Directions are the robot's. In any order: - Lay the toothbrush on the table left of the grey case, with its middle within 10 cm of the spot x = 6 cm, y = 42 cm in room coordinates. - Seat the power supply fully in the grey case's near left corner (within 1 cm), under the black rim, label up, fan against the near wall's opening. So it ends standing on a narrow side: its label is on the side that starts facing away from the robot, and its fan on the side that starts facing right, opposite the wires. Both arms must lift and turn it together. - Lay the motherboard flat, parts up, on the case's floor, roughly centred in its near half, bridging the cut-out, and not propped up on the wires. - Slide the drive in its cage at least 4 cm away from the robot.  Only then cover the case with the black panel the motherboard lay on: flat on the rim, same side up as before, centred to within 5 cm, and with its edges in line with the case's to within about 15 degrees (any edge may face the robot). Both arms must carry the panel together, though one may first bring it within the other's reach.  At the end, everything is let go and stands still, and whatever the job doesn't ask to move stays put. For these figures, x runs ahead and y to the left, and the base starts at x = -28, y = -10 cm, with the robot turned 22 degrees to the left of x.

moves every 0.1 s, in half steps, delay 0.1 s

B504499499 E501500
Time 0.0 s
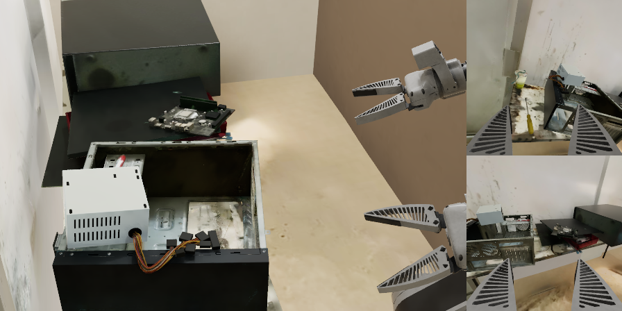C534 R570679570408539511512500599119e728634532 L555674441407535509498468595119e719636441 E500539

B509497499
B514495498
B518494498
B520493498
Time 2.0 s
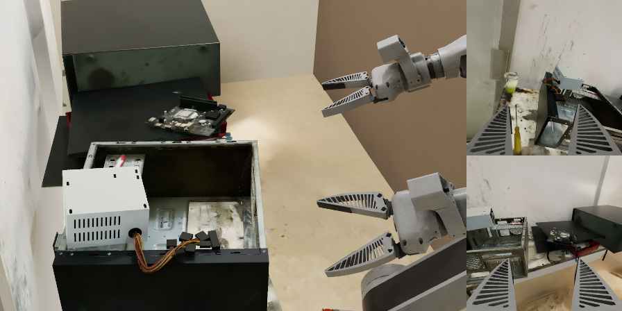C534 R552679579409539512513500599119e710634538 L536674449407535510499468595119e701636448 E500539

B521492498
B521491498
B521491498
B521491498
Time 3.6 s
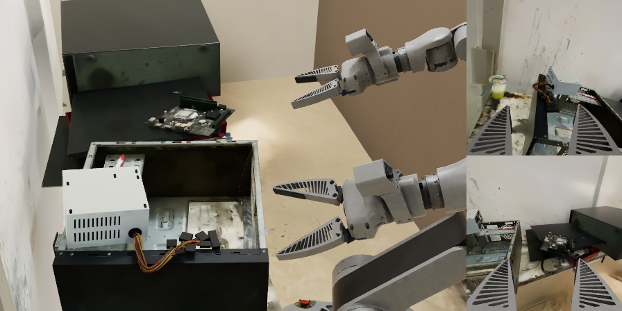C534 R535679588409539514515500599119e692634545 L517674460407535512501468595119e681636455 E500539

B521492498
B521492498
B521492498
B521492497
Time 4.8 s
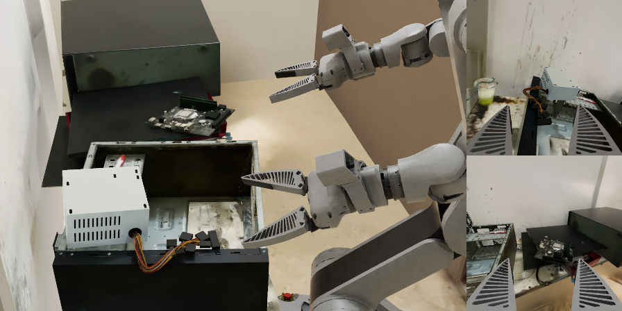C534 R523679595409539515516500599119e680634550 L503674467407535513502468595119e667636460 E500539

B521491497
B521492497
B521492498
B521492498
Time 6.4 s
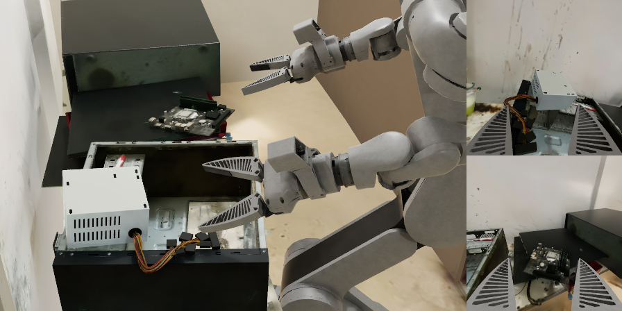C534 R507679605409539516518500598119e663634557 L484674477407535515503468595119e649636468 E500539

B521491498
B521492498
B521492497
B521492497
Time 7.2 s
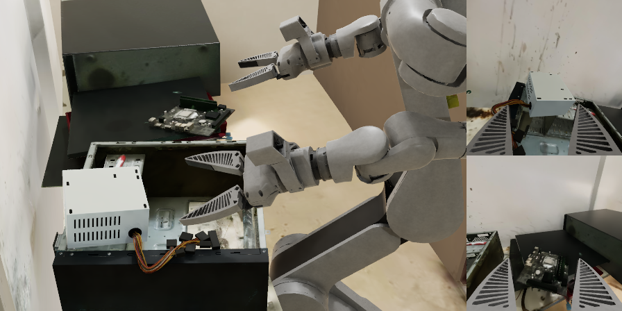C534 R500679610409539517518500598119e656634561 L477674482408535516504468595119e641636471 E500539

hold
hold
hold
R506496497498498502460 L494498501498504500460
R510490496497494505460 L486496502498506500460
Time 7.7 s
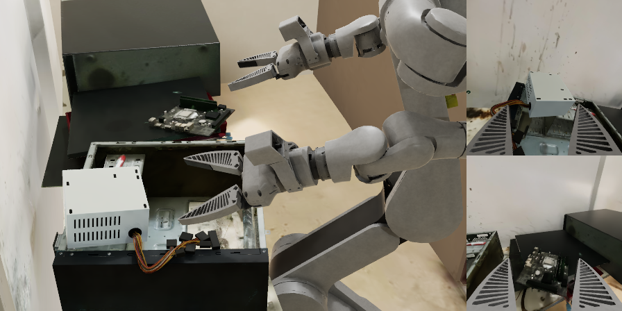C534 R500679610409539517519500598119e655634561 L476674482408535516504468595119e640636471 E500539

R515480493491486508460 L465486510496516503460e457560438
R517472491487482510460 L448480515492522503460e429584412
R503466483487476510460e512508547 L432476519488528504460
R492462475487472508460e505528568 L426474518490532504460
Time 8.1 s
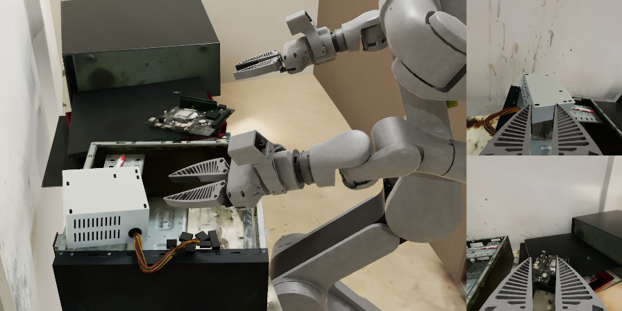C534 R502676608407535507510507599042e657632562 L471674482409536523513472595041e633646461 E500539

R488472476493478505472 L444476517495524505475
R475474472494480501493 L442476516495522505500e397544432
R460466464491474497500 L436482515494528501500e375532409
R464468467493476497500 L445484509494522501500
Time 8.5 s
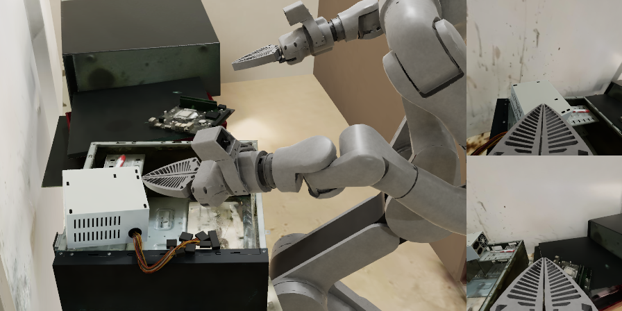C534 R499669603406532487492515598000e655640576 L457670485415536539532477592000e609661446 E500539

R460474464499478496500e450562600 L451484508496520501500
R450476456501478494500e428566615 L451488510499522496500
R441476453503478493500 L446488507497524496500
R461482474504486497500 L464488504498514500500e443470440
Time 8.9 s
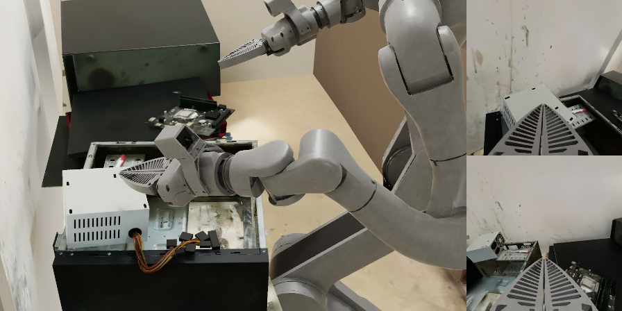C534 R490665595411536471477520595000e643654596 L447669487423539551546478586000e589662433 E500539

R465486473508488499500 L470492505499514496500e450460441
R460490456510484496500 L464498506501518492500
R454488443512480496500e400522592 L456496503501520492500
R466490465508488499500e437502571 L470492503501514496500
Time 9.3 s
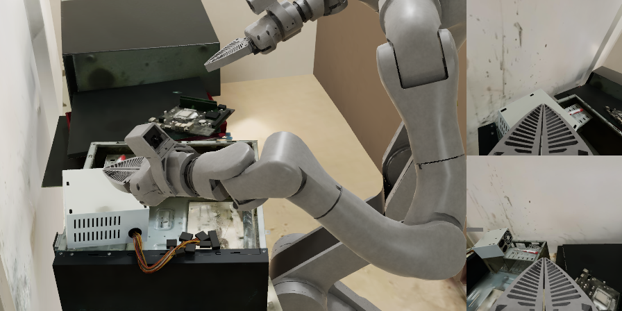C534 R483663586416540464467517593000e627662611 L440668488431542560555476580000e575655422 E500539

R468494465510488500500 L470492501501512492500e444446457
R463498447512484500500 L467496508500516488500e429428451
R458496440516484499500 L455494495496516488500
R470494464512490500500e439478563 L469490497497512494500
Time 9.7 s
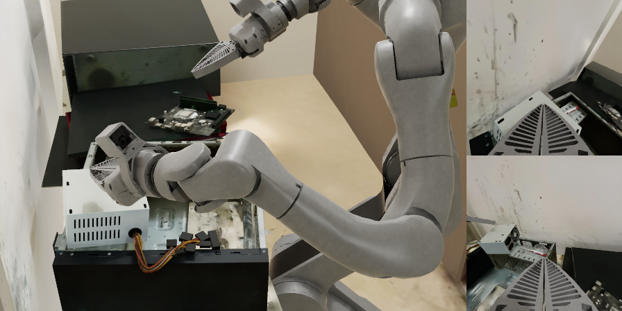C534 R476663576420544458458511590000e612663623 L434669489442546567561470574000e562645414 E500539

R466492467513490504500e449462569 L471486497495510495500
R458500452515488504500 L472494503492514489500e434418479
R452498445519484503500 L465490498490514489500e424400480
R463488470513490506500e432470544 L470484489493508495500
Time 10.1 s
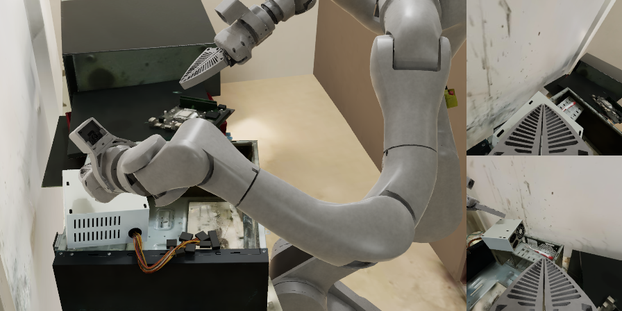C534 R471664568424548456452504588000e600659633 L431669491451552570565468569000e550634410 E500539

R461490474515492508500e436464541 L472480492491508495500
R458500452517488507500 L478488502488514492500
R448492454520488509500 L469480495485514492500
R440486457522488513500 L466472491483512495500e432426515
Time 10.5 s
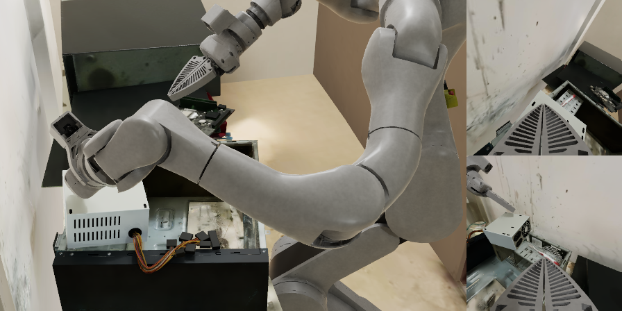C534 R465666557428551454444494582000e584654640 L427671491462560570569467565000e538620410 E500539

R440490455525486514500e392478498 L467466495481512497500e435432521
R447484462520490513500e412476496 L468464493484510501500
R446484466521490515500 L474462500482512501500
R444494457525486514500 L482476503477514498500
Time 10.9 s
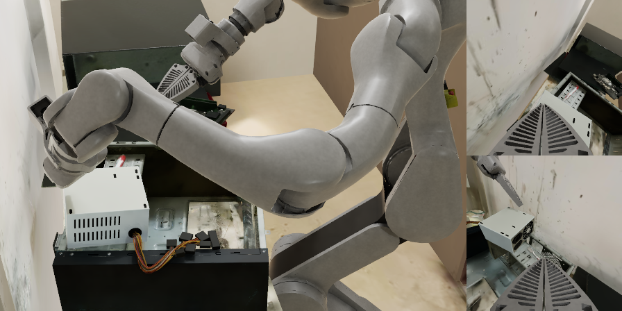C534 R454668547428554456437476574000e563651639 L423671490474573563573473562000e523607414 E500539

R463494462518488509500 L483470507486512498500
R461490462518488511500e433470489 L485468507484512501500
R456506453526484512500e427460488 L490482504475514498500
R446494454529482517500 L493476507471516499500e454428540
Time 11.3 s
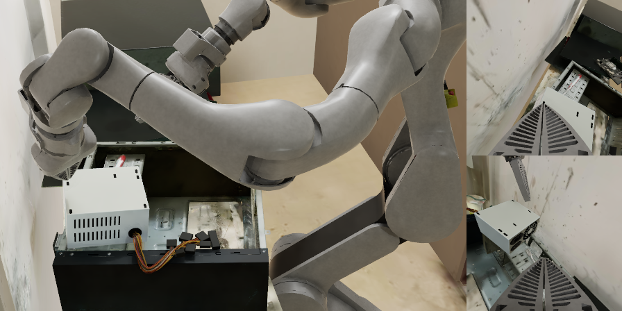C534 R449671540429557458433464564000e551649635 L422670489481582554577479560000e515601419 E500539

R450490456529480517500 L493472507472518501500e460424541
R461498458529480513500 L490464504472516505500
R463498462530480511500 L495470505470516503500
R467498463530478509500e430426483 L507480503469518499500
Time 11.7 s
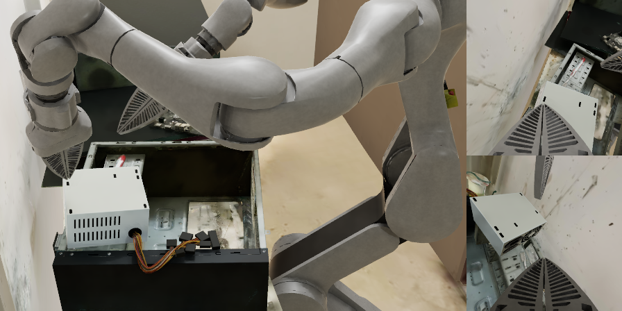C534 R440673531429558460430445545000e537641631 L422669488488592537583490554000e506588428 E500539

R467496463528478508500e435416485 L508480501471518499500e478432548
R462484464525476506500 L510480496470516501500e484428549
R465484463525472502500 L507474495470516503500
R470486466522470498500 L512478490470516501500
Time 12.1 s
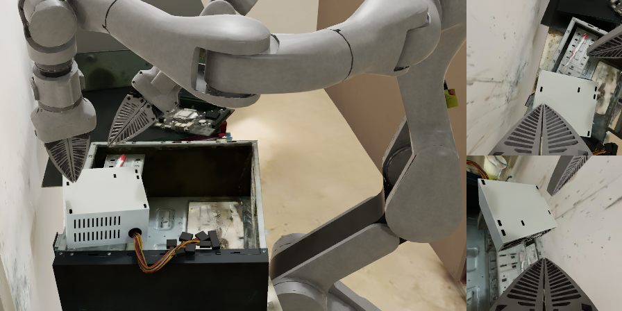C534 R436677524434565463426436521000e525626628 L426670486494599515589499546000e501577437 E500539

R472486468520470497500 L517486483468518501500
R477486473516474497500 L523490470478518504500
R482488477512478496500 L531498454487516504500
R489492482508484497500 L525506453492512503500e529476469
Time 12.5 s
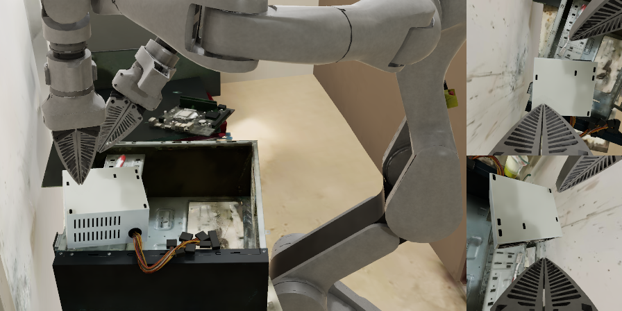C534 R431677519445573460422438494000e518611624 L431669480493600495594508533000e501567443 E500539

R491496485504490497500 L518508461507510503500e540486449
R496502487502492498500 L507500466517508505500
R498504488502494498500 L512508465519504505500
R500504490 L514510473514504502500
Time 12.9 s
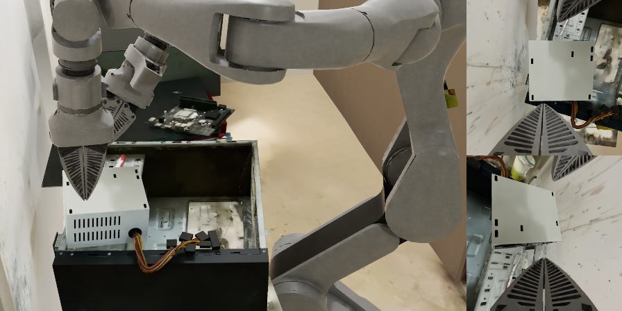C534 R429676517449576459421440488000e516607622 L434670472491600499596509527000e509566432 E500539

R501502492 L511508480514504502500e538498463
R501502496 L507508483512504502500e535494470
R504502497 L496492488511502506500
R504502497 L501498492511502504500
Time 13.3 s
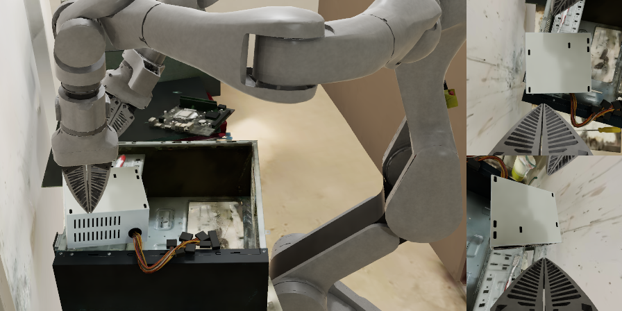C534 R429676516449576459421440487000e515607621 L436672467489599509596508526000e516568424 E500539

R504504497 L505506493509502503500
R502502498 L503508493506502501500
L503510493506502501500e513494494
L503510493506502501500e513492494
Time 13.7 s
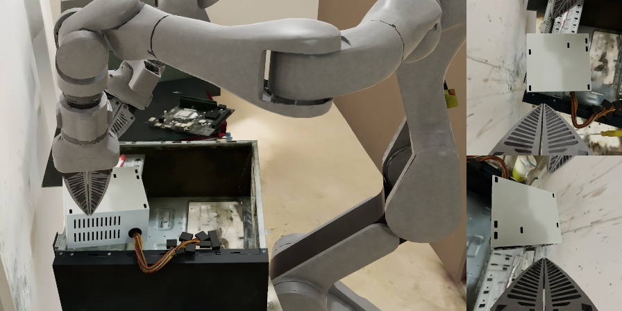C534 R429677515450576459421440486000e515607621 L437674465488598514596508526000e520569420 E500539

L492492499
L496494503
hold
hold
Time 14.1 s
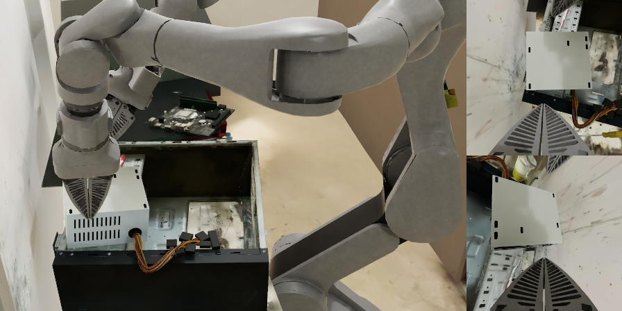C534 R429677515450576459421440486000e515607621 L437674465487598516596508525000e521569419 E500539

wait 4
R497508496 L498510502
R495516495 L498518502
R490534489 L497540507
R485550484 L496558511
R487556480500500502500 L498564511
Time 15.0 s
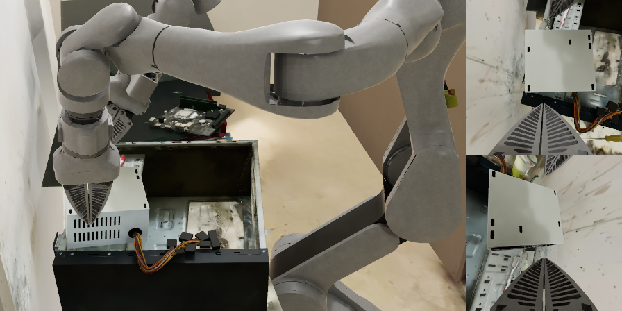C534 R427681514450576459421440486000e515609620 L436679466487598517596509525000e520570420 E500539

R490550479 L498558511500502498500
R493542483 L497548509
R496526488 L499528506
R495518485 L499520508
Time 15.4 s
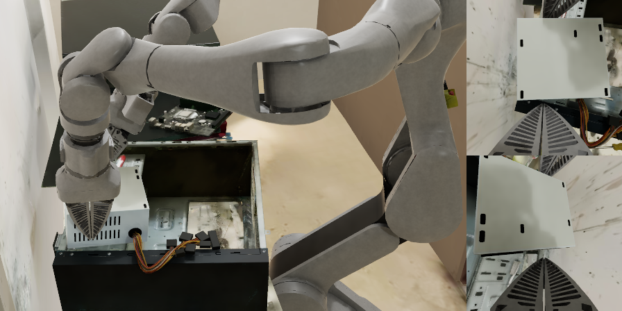C534 R425689511449576459422440486000e514613616 L435689468488598517597508525000e516573421 E500539

R495516481500498500500 L496518513
R495514485 L498516511
R502508486498498500500e501516494 L497508509500502500500
R508506485e503516495 L497502509
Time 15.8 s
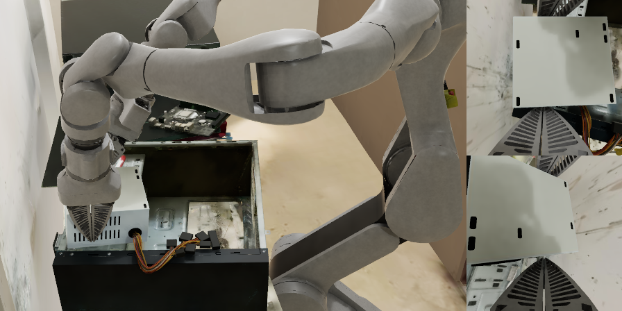C534 R423691509449576459422439485000e513615613 L435692470488598517597508524000e514574423 E500539

R510502484497498496500 L497500509
R506498489 L497500507
R508496485496498499500 L499500508
R511494482 L500498510502502500500
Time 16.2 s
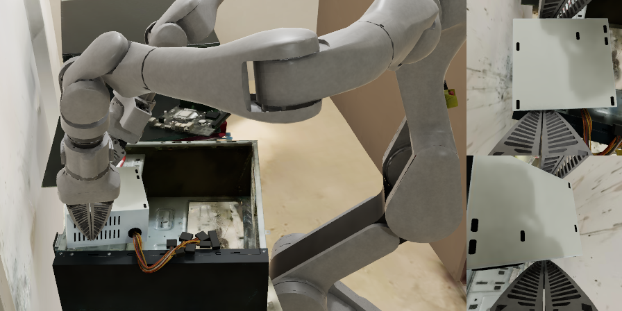C534 R424693508450576459422440484000e513616612 L434692471488598517597508524000e513573423 E500539

R515492479496496499500 L500498512e497488507
R513492480496496499500 L500498512e497488507
R511494480 L496490513
R509492480 L496492511
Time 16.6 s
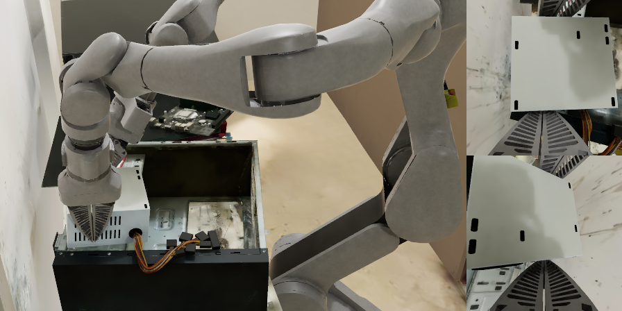C534 R424693508450576458421440484000e513617613 L435692471488598517597508524000e513572424 E500539

R511492480 L498494511
R511492480 L498494511
R509492480 L498494511
R509492480 L498494511
R509492480 L498496511
R509492480 L498496511
R511488480496496499500 L500490512
R515482479496496499500 L500484514
R519468479493496497500 L506472513
R523456480493498495500 L511462514504502497500
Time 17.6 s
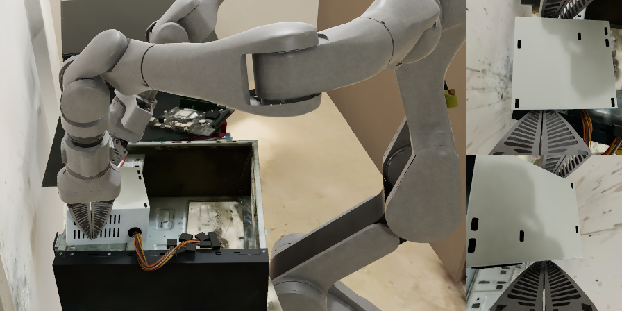C534 R425692508451576458421441484000e514616613 L435691471488598517597508524000e514572424 E500539

R530442483491498495500 L517450517
R536432484489498494500 L519440517502504498500
R540430485487500492500 L521438519502508500500
R540430485487502492500 L521438519502510500500
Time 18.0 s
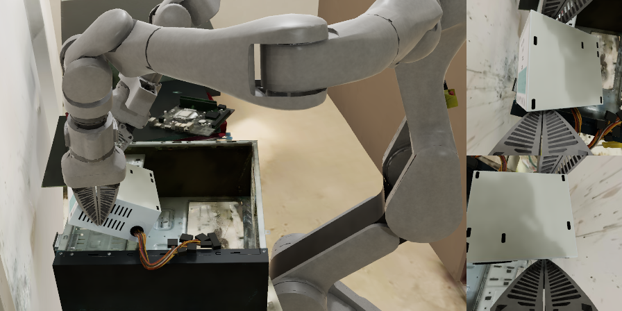C534 R429683509453577456418443488000e514613617 L439682472491598517597505523000e516569423 E500539

R542436487487504492500 L523440518502510502500
R545438488486504490500 L519440519503512504500
R545442488484504489500e511506516 L517444519503514504500
R500500500500500500500 L500500500500500500500 B500500500
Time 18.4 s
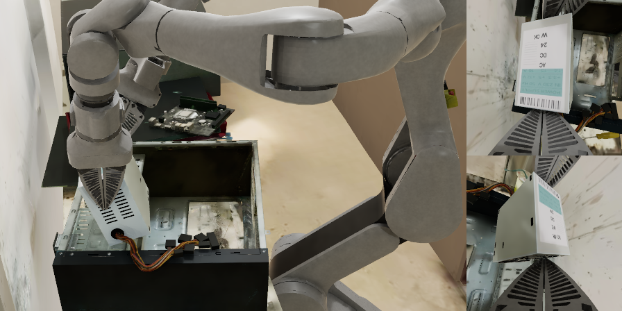C534 R436672510456576452414448497000e516610621 L443674472491598517598506519000e520566421 E500539

R500500500500500500500 L500500500500500500500 B500500500
R516486487 L509504494
R505482495 L506494501
R502494498
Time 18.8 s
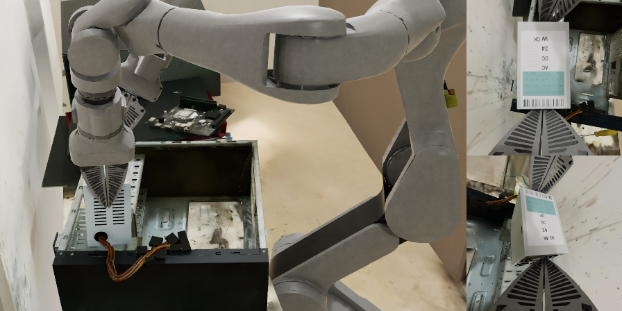C534 R437670510456576452414449497000e516611622 L443673472492598516598505518000e521566421 E500539

R501494496
R501494496
R501494496
R502504500 L500502498
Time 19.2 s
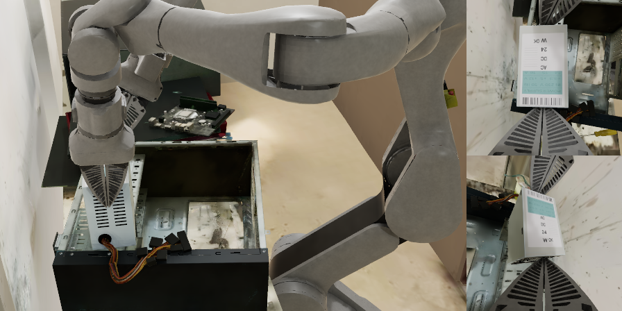C534 R437670510456576452414449497000e516611622 L444673472492598517598505518000e521566421 E500539

R503516504502500500500 L499504494502502500500
R502514502 L499504494
R504518499 L500504498500504500500
R506520497 L498504500e499486508
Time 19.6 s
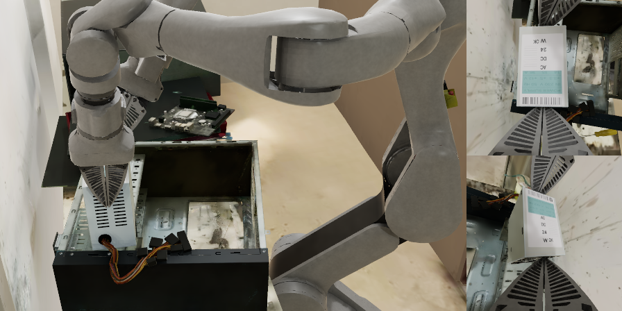C534 R437671510456576452414449497000e516611622 L444673472492598518599505516000e521566420 E500539

R507522495500498498500 L498504502502504500500e499482508
R509516492 L493494507
R512512490497498496500 L493492509
R514508487 L496494513503502504500
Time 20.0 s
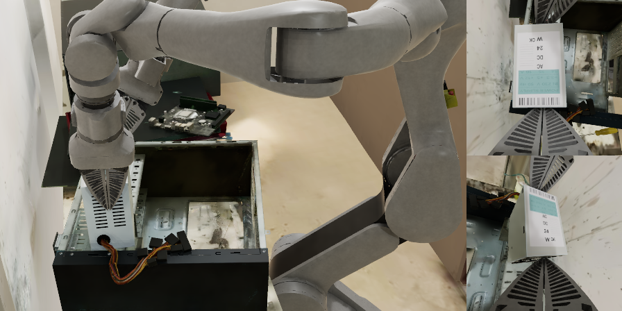C534 R436672509456576451414448497000e516612622 L444675472493598518599504515000e521564421 E500539

R516508485495498497500 L498494514
R518506485 L500496514e499488506
R520506485 L500496512e497486509
R518506485 L496490513
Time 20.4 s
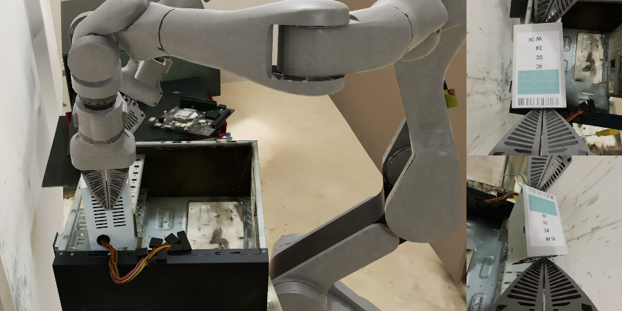C534 R436673510456575451414448499000e516613622 L444675472492598518599505515000e521563421 E500539

R518504485 L498492512
R518504485 L498494512
R518504485 L498496512
R518504485 L500496512
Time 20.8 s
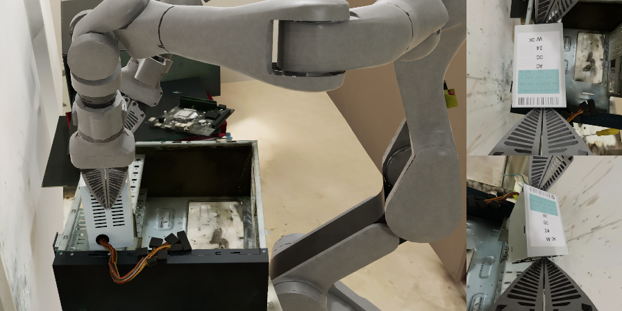C534 R436673510456575451414448499000e517613622 L444674472492598518599506515000e521562422 E500539

R518504485 L500496512
R518500485 L500492512
R518496485 L500488512
R520486487493500495500 L500478512502506502500
R522476488491500493500 L500470512501508504500
R523466490489502494500 L500464514501510506500
R527460491488504492500 L505460517503510506500
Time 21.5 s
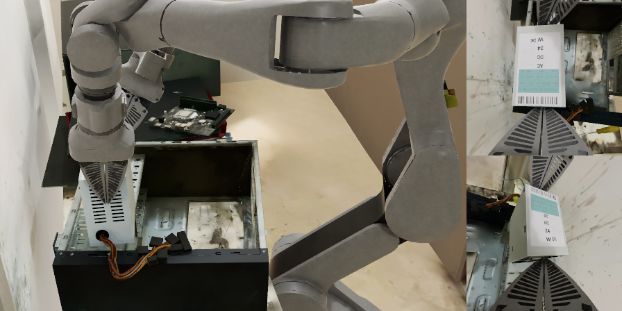C534 R437671510457575450413451501000e517613623 L444671472491598517599507513000e522561422 E500539

R534462494486506490500 L509460519503514506500e522474498
R538464496486506488500 L512462520503516506500e522472500
R534476498488506488500 L506460523503514508500
R530486495490504491500 L508474521503512506500
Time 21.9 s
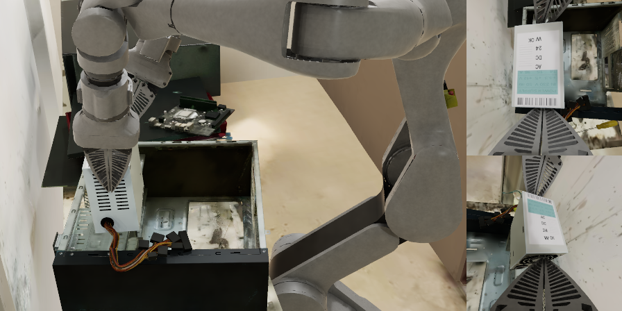C534 R442663512459574446410458511000e519613626 L446665474489598518599510505000e526558421 E500539

R529492493493502493500 L509484517503510504500
R525492490493500495500 L507488515502508502500e507480507
R522494488493500495500 L507492515502508502500e506476511
R518492489495500495500 L501484516503508504500
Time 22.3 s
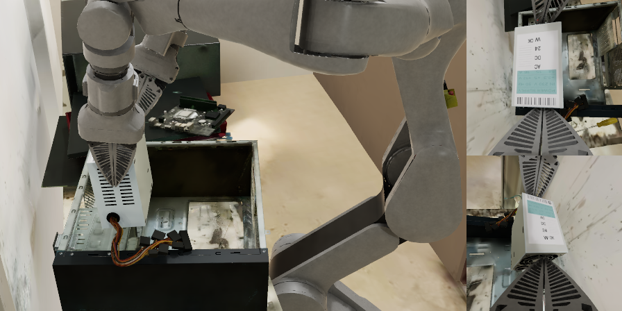C534 R446661512460573445409462516000e520615627 L448663474489598518599511501000e528556420 E500539

R521494490495500495500 L503486516502508502500
R520494488495500497500 L507492515502506502500
R518492487495500497500 L507494515502506502500
R516492487495498497500 L507494515502506500500e503484508
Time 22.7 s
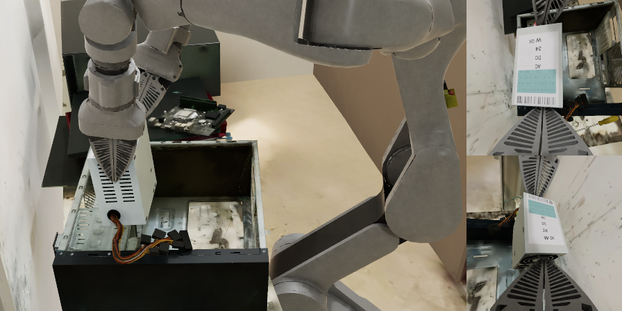C534 R448661513461573445408465519000e520615627 L448661475488598519599512498000e529554421 E500539

R514492486 L504496513e502484510
R510492486 L500492512
R510494486 L500496512
R511494484 L500496512
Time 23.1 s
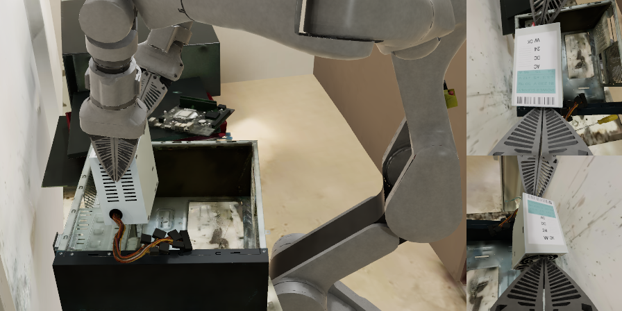C534 R448661513461574444408466519000e521616628 L448661475489598518599512496000e530553422 E500539

R511494484 L502496512
R511494484 L502498510
R510492484 L502498510
R510492484 L502498512
R510492484 L502496512
R514492486496498499500 L502496512
R516492485493498497500 L504498512504504501500
R524494488493500495500 L508498513504510499500
R529494489490502491500 L513498514502514500500
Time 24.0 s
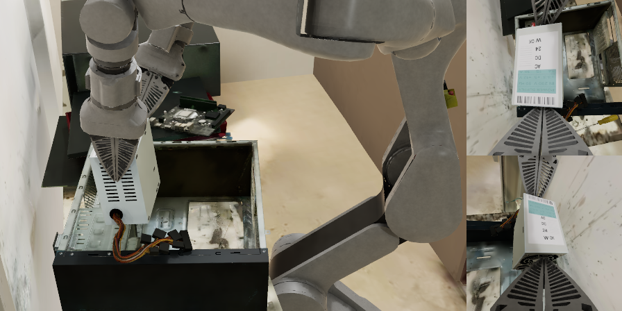C534 R450661514462573444408468520000e521616628 L449661475489598519599512495000e530553422 E500539

R537496490490504488500 L517498517502516498500
R543498493489506486500e510504512 L521498519502518498500e505492503
R549498492487508486500e513502516 L526500520504520497500
R548494494487508486500 L524496522504522499500
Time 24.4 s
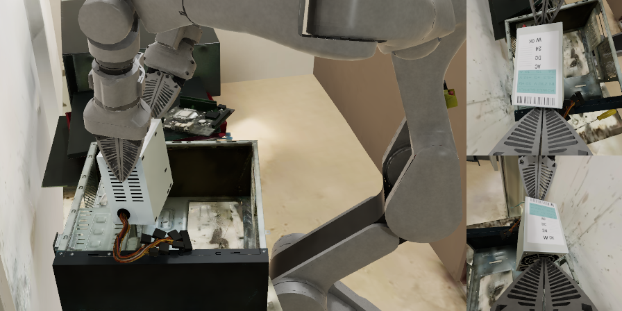C534 R457661514466573441406478527000e523618630 L452662476492598519598511485000e530553422 E500539

R546494494487508486500 L524498524504522499500
R546498494489508484500 L528502524504522497500
R546500494489510484500e515500518 L530502523504524497500
R544500495489510484500e518494523 L529504526504524497500
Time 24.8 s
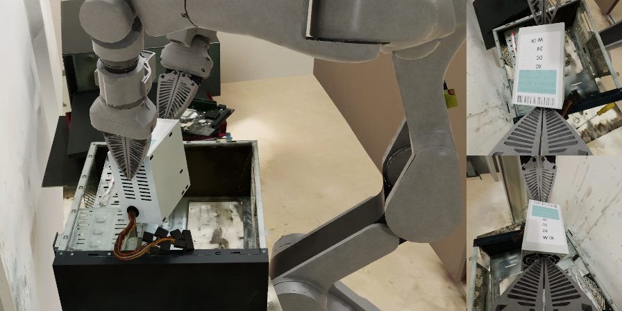C534 R467662514471573438406491534000e526620632 L455662478495598520595511472000e531553421 E500539

R536496494487510486500 L526504524504524497500e495492509
R531494491487512486500 L526506522504524497500e493492509
R529496489487514484500 L522504523504522497500
R527494489487514484500e519498519 L520504521504522497500
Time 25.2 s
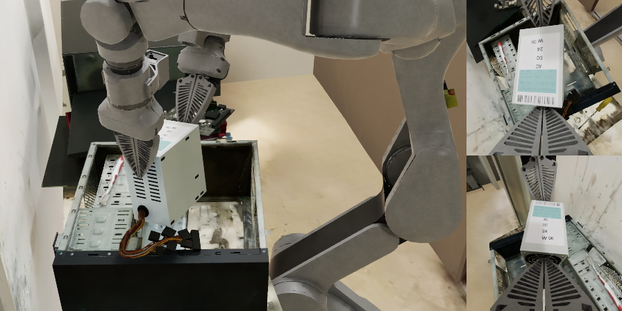C534 R476664515476573436409506541000e529621636 L459663481499598521590510457000e530552422 E500539

R524496488487514484500e520498521 L520508521504524497500
R521496490487514486500 L520512523504526499500
R514500489489516486500 L518514521504524499500
R514506487489518484500 L516514522504524499500
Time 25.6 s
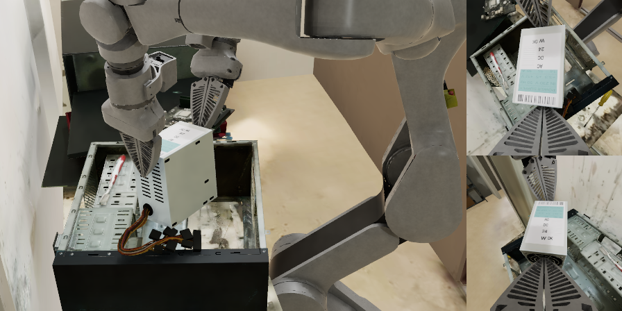C534 R483665514479572433413518547000e533621639 L461664482501598521583511445000e529553423 E500539

R510508486489518484500 L514516522506524499500
R508508487489518482500 L512518522506526501500
R504510487491520481500 L510520523508526501500
R502512488491520483500 L510520523508524499500e480502513
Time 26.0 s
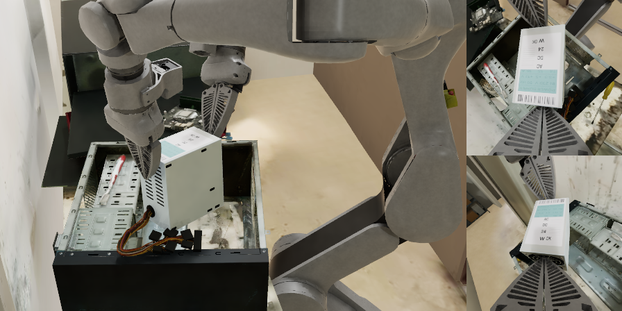C534 R488667512483570431422533553000e536624641 L461667484503598522573513433000e526554423 E500539

R500516488491520483500 L512522520506524499500e475498520
R500518488493522483500 L512524522504524499500
R498520488493522483500 L512526522504524497500
R498520486493520483500 L512528522504526497500
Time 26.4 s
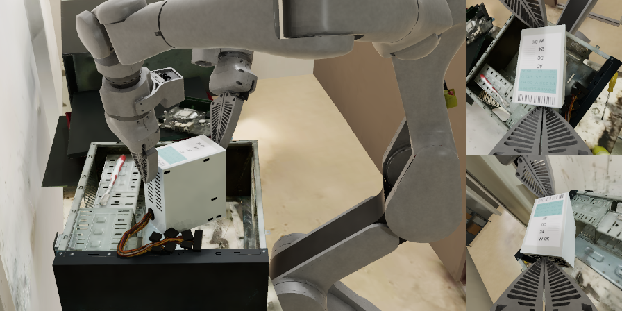C534 R492671509484569430434546560000e538627641 L461671487505597523561516422000e522555426 E500539

R498522486493520483500 L516530522503526495500
R496524488495520485500 L517532519503524493500
R496526487495522485500 L517534519501524494500
R495526485495522485500e517534491 L517536519501524494500e462506541
